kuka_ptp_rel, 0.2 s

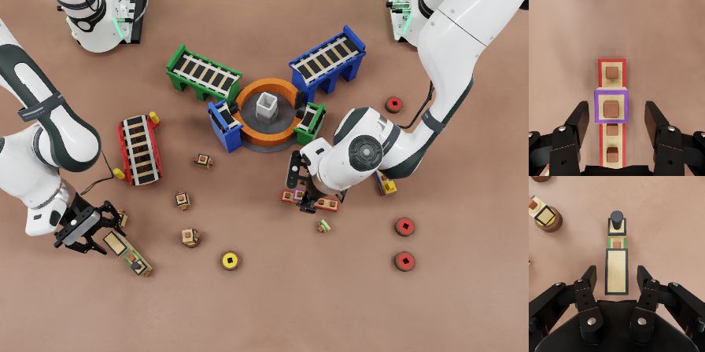R joints -13 35 25 -113 29 167 -69, 692 -378 83, 34 37 -86, 72 -69 -1, 58. L joints -11 44 -26 -99 5 144 68, 557 112 45, -6 -26 -96, -98 20 1, 58. Camera 859 22 1059, -33 -1 -94, 0 100 -1

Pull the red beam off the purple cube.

R: PTP_REL {A1 0.00, A2 0.00, A3 0.00, A4 0.00, A5 0.28, A6 0.00, A7 -0.17}
R: GRIP(57.9)
L: PTP_REL {A1 0.18, A2 0.19, A3 -0.19, A4 0.11, A5 0.23, A6 -0.07, A7 0.12}
L: GRIP(17.6)
